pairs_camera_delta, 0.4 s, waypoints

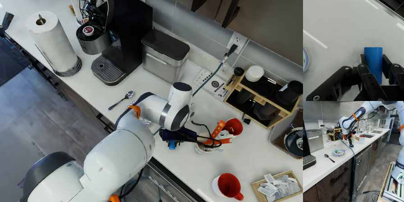R 99 203 919, -3 75 66, -100 -7 3, 29. Camera 944, 0 -45 -89

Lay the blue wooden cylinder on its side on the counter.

position x=+1 y=+7 z=+14 rotation rx=+1.3 ry=-0.3 rz=-1.2 grip=-28
